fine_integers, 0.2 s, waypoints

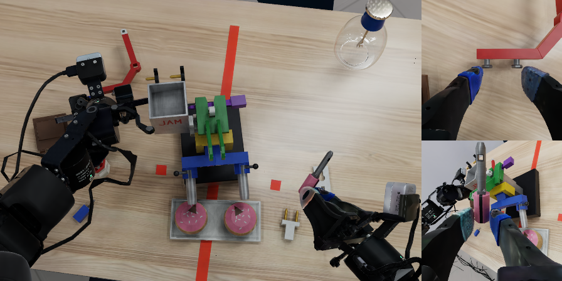R 221 -139 252, 70 64 -31, 24 -63 -74, 15. L 407 215 46, 57 21 -79, 35 -94 1, 40. Camera 60 -25 895, 32 4 -95, 12 -99 0
22121,-13900,25153,-20120,1569,-10088,1461,40690,21503,4583,-28309,-5126,-9671,4040

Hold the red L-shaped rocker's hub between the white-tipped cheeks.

22120,-13914,25153,-20126,1562,-10093,0,40554,21847,4998,-28253,-4929,-9665,2616
